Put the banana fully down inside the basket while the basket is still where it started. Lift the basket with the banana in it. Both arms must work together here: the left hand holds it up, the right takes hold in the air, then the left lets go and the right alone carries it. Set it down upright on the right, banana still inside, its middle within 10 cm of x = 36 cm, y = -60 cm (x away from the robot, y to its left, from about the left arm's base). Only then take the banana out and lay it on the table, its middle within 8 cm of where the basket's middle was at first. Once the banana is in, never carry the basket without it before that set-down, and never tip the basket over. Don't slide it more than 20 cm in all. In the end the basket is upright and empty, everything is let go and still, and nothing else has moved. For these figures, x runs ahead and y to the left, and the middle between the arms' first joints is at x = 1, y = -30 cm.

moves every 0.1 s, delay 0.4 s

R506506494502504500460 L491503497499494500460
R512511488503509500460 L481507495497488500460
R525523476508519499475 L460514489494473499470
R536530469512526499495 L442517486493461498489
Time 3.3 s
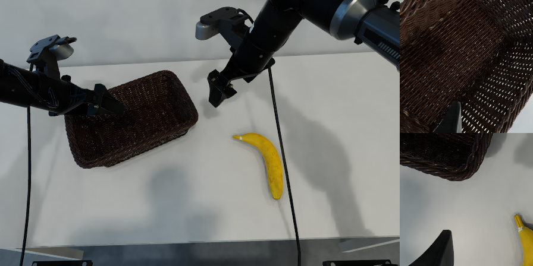C559 R510598337467594504566520572100 L446600328547584527587461470100

R544537463515532497500 L435518484493457497500
R547539462516534497500 L436518485494458497500
R544536464516533496500 L451513488496467498500
R541532468515531496500 L464509492498476499500
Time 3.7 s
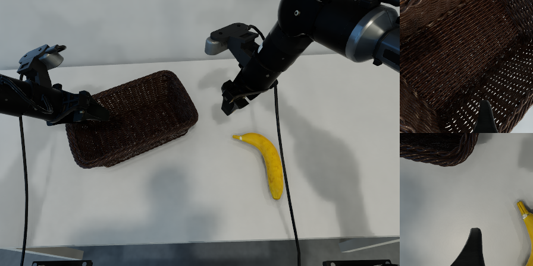C559 R517606328470595513578517560061 L436605324541586531591458494055

R530522478512523497500 L480503496500487500500
R521514486509516498500 L490500499501494500500
R510505494506508500500 L495498500502497501500
R503500499504503501500 L497498500
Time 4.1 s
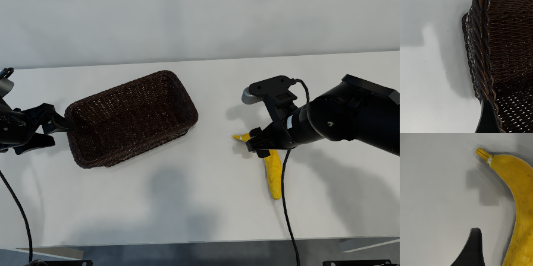C559 R533620314486593535596504528061 L419610319530587538583456534055

R500497501 L498498500
R499497501 L498497500
R499498501 L498498501
L498499500
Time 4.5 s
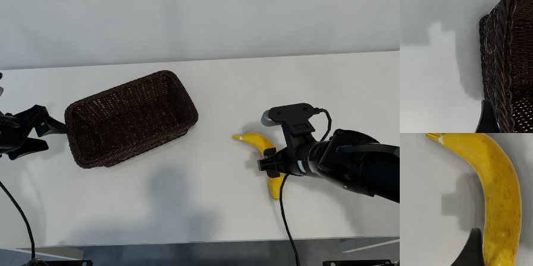C559 R538624310494590542599500513061 L417611319529587539582456538055

hold
hold
hold
hold
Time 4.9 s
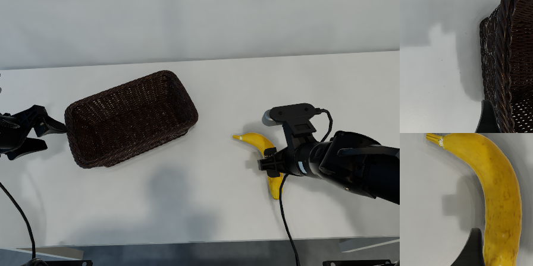C559 R538624310493590543599501514061 L416610319528587541582456538055

hold
R500506503
R499512506
R498525512
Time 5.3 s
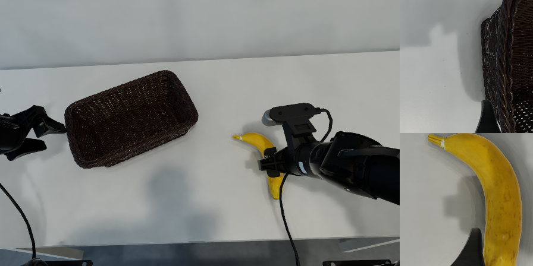C559 R538624310493590544599501515061 L416610318527587541582456538055

R498536517
R498538518
R498535517
R499526513
R501519509
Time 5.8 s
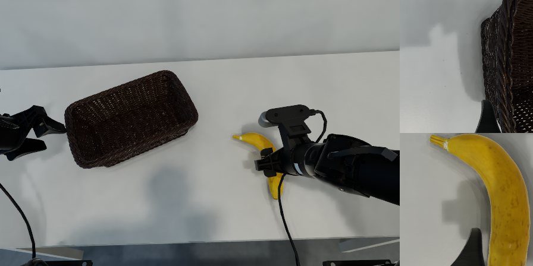C559 R537630313493589544599501516061 L416610318527587541582456538055

R502511505
R503507503
R504504501500502499494
R504504501500502499494
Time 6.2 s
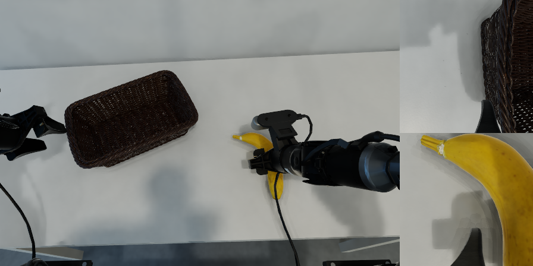C559 R535639318492589544599501516061 L416610318527587541582456538055

R504504500499502499488
R504503500499501498488
R503503500499501498488
R503502500499501499488
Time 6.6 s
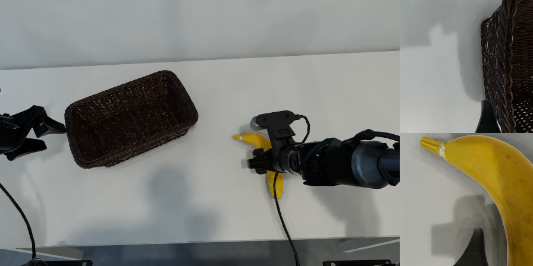C559 R535639319491589545599502516056 L416610318527587541582456538055

R502500501500501500488
R501500501500501500488
R501500501500501500488
R501500501500501500488
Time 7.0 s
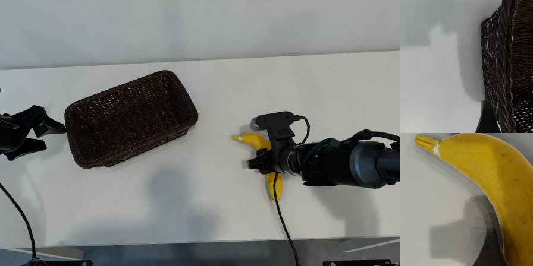C559 R535640318492589544599501516039 L416610318527587541582456538055

R501500501500500500494
R501500501500500500494
R499489497500499500494
R498479492501498500504
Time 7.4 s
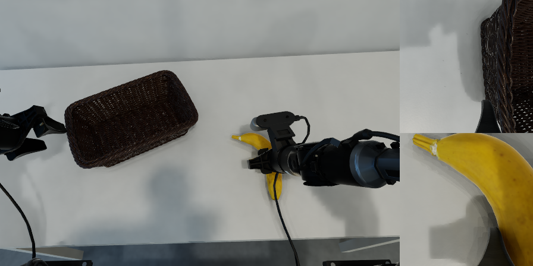C559 R536640318492589544599501516037 L416610318527587541582456538055

R486459493501492501500
R472443496502487502500
R453438506501479503500
R441440513500474503500
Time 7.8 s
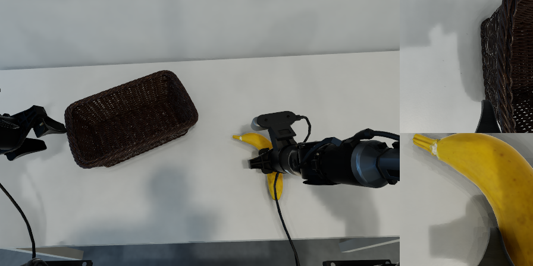C559 R537639318493590544599501515037 L416610318527587541582456538055

R434449522501469503500
R431456527501467502500
R429466530501466500500
R428471531501465500500
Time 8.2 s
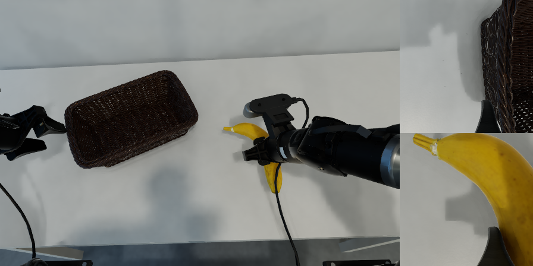C559 R526621319485589542595502530037 L416610318527587541582456538055

R426477532502465500500
R426481532502464500500
R424490530503464500500
R424498529503463500500
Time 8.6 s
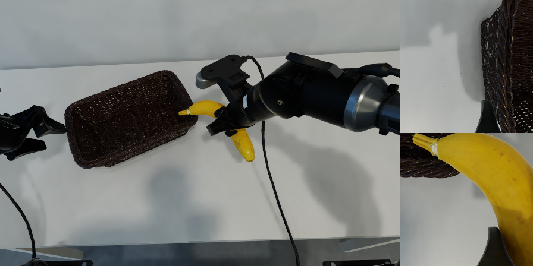C559 R503610330470589533578503562037 L416610318527587541582456538055

R431511522503467500500
R439521516503471501500
R455521507503480501500
R468517502502487502500
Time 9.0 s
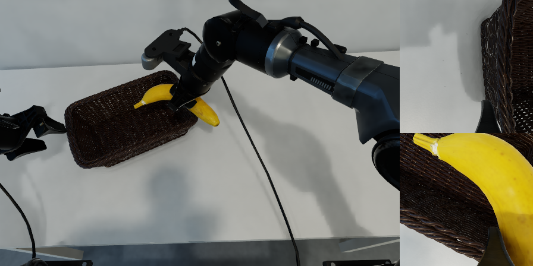C559 R479608342460589520548502588037 L416610318527587541582456538055

R481505499502493502500
R489495499502496502500
R493490499503498502500
R493489498502499502500
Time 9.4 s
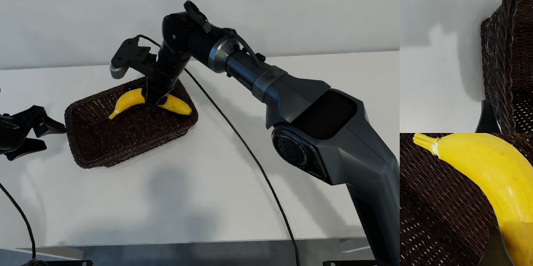C559 R463618347457590510525501597037 L416610318527587541582456538055

R494490498502499502500
R494490498502499502500
R495492498
R496492499
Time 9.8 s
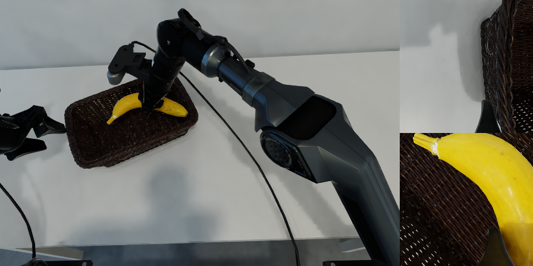C559 R462620347457590509523501597037 L416610318527587541582456538055

R498493500
R500495501
R500497501
hold
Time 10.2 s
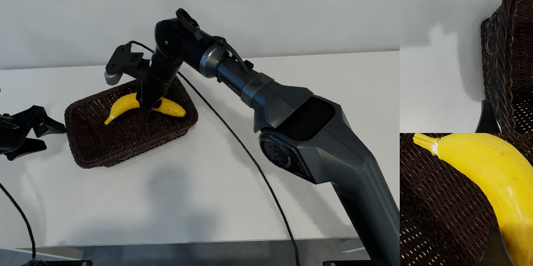C559 R461619346456589509522501598037 L416610318527587541582456538055

hold
hold
hold
R496508501
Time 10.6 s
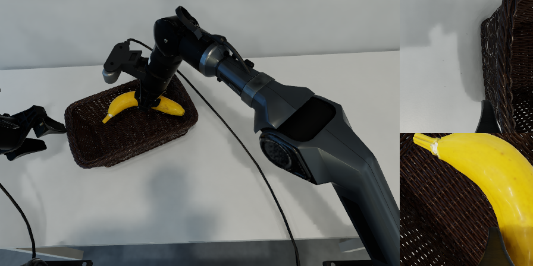C559 R460617346455589510522500598037 L416610318527587541582456538055

R492515502499500501500
R487533499498499501500
R484549496496499501500
R482552496497499501500
R483550496
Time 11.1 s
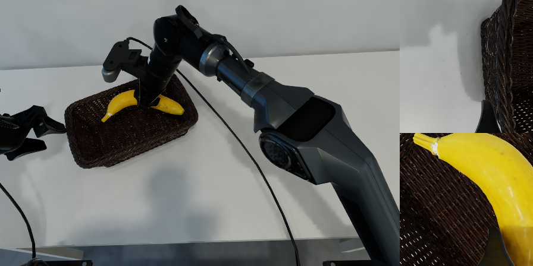C559 R460617347455589510521500598037 L416610318527587541582456538055

R487537498
R490526499
R494513501
R496505502
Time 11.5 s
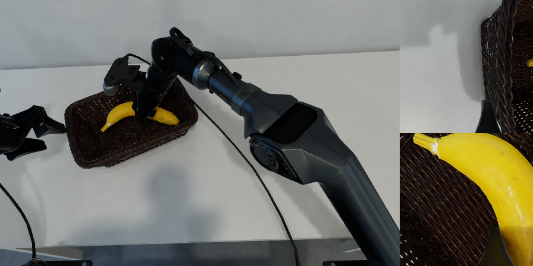C559 R455631346454588507521503598037 L416610318527587541582456538055

R497502502501500501516
R498503501500500500516
R498504501500500500510
R499505500
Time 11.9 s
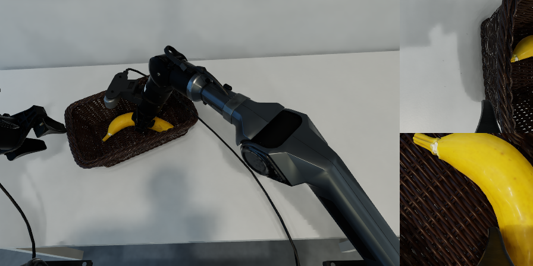C559 R453637345454589506521504598037 L416610318527587541582456538055

R500506498
R500505498
R500503499
R500502499
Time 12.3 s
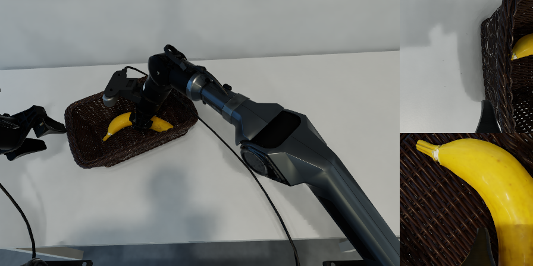C559 R452637346453588507521503598052 L416610318527587541582456538055

hold
hold
hold
R505491499 L502504502
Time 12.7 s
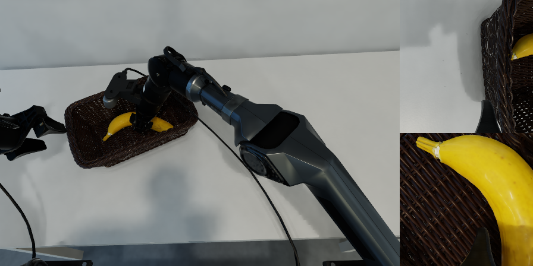C559 R452638346454588506520504598052 L416610318527587541582456538055

R510482498 L503509504
R518462491502498499500 L504513506
R524444486504497498500 L504515506
R524433475508492496500 L503512504
R523432467511489494500 L502507502
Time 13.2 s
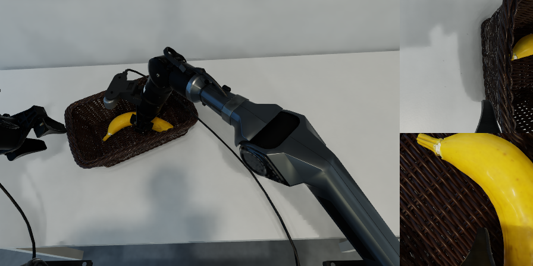C559 R453637344455589505520504598052 L416611319527587542581456538055

R519439455514485491500 L502504501
R514445445516482489500 L502504501
R510454445517482489500 L502504501
R508459448517482490500 L502504501
